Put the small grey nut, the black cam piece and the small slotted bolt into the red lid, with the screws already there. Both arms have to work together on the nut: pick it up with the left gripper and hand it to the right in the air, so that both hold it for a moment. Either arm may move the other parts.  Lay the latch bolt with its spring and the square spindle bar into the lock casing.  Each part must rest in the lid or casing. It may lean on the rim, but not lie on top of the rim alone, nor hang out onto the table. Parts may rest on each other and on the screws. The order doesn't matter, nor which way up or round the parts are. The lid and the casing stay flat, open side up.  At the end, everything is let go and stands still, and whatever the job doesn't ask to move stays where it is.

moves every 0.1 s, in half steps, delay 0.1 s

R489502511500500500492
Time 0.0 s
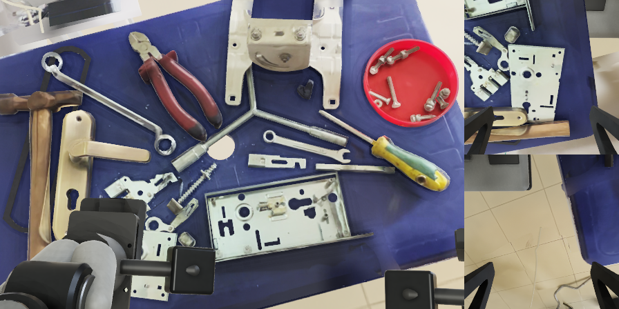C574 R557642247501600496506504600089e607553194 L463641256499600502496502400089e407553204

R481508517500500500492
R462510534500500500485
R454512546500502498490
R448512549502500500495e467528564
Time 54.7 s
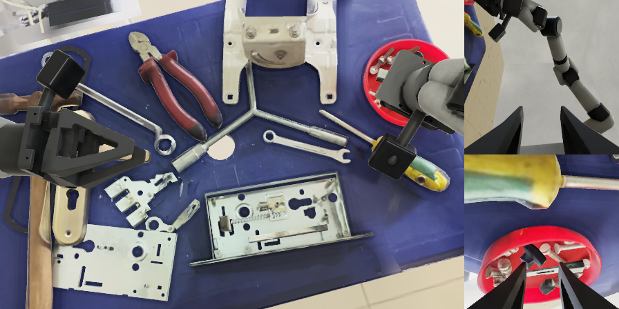C574 R552664315502595531412487546030e582577227 L471622284599491494491400500034e418577223

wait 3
R500490498
R500480494
R497454484
R501436474
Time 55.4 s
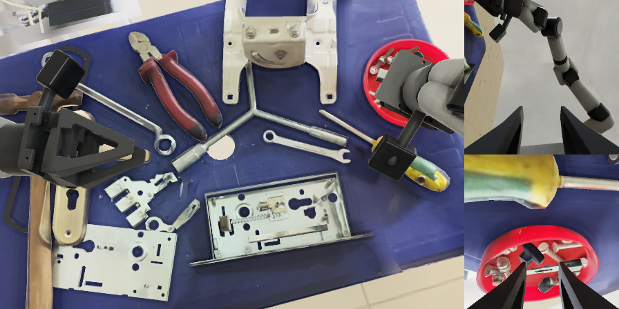C574 R551662314501595531411486545030e584576226 L471622284599491494491400500034e418577223

R505420478
R509420478
R505444480
R503466484
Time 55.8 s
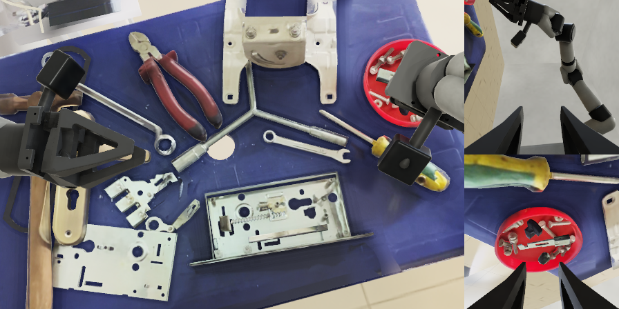C574 R551648310501595532411486544030e590568222 L471622284599491494491400500034e418577223

R501486486
R499496488
R500498492
R498498492
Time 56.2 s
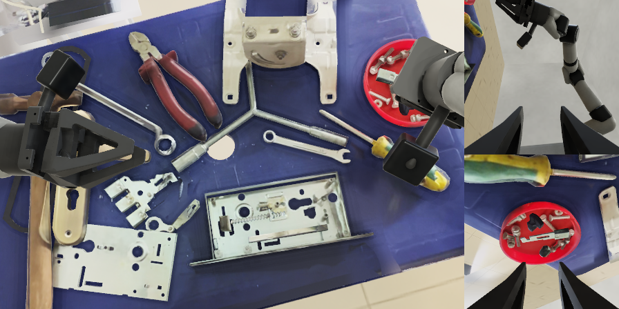C574 R551646310501595532411486544030e591565221 L471622284599491494491400500034e418577223

R500498492
R500498492
R500498494
R498498496
hold
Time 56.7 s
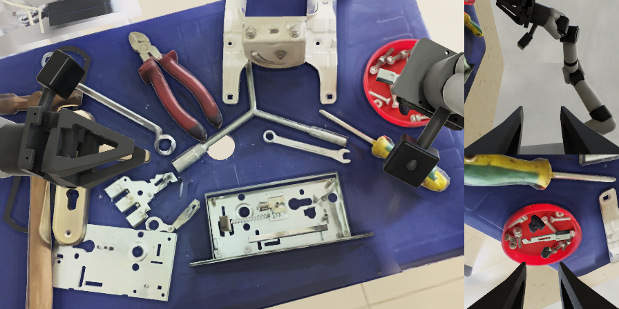C574 R551645309501595531412487545030e591565221 L471622284599491494491400500034e418577223

hold
hold
hold
hold
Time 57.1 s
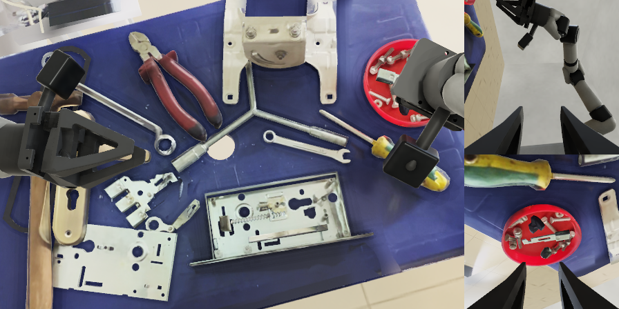C574 R551645309501595531412487545030e591565221 L471622284599491494491400500034e418577223

hold
hold
hold
hold
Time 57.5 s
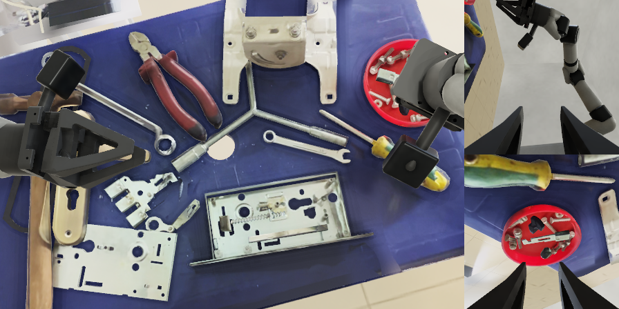C574 R551645309501595531412487545030e591565221 L471622284599491494491400500034e418577223

hold
hold
hold
hold
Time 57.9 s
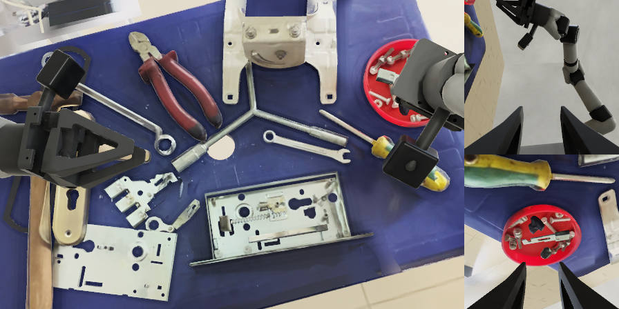C574 R551645309501595531412487545030e591565221 L471622284599491494491400500034e418577223

done
